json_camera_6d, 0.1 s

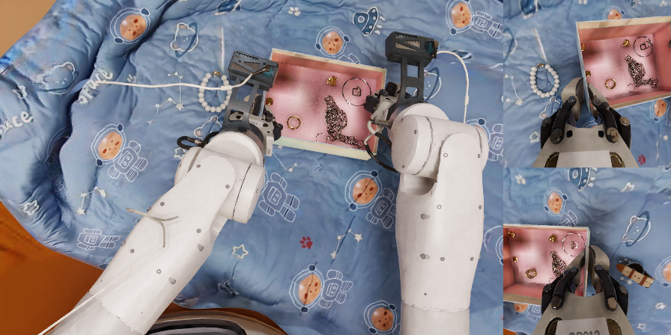R 221 -122 888, -7 -41 91, 98 14 14, 3. L 18 -97 863, 24 -49 84, 95 28 -11, 5. Camera 871, 10 -19 -98
{"right": {"position": [0.221, -0.122, 0.888], "rotation": [0.182, -0.901, -0.394, 0.981, 0.137, 0.140], "gripper": 0.003}, "left": {"position": [0.018, -0.097, 0.863], "rotation": [0.181, -0.826, -0.534, 0.953, 0.281, -0.111], "gripper": 0.005}}

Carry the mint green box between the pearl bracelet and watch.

{"right": {"position": [0.219, -0.120, 0.895], "rotation": [0.182, -0.902, -0.391, 0.980, 0.136, 0.143], "gripper": 0.000}, "left": {"position": [0.017, -0.095, 0.869], "rotation": [0.185, -0.826, -0.532, 0.953, 0.284, -0.109], "gripper": 0.000}}
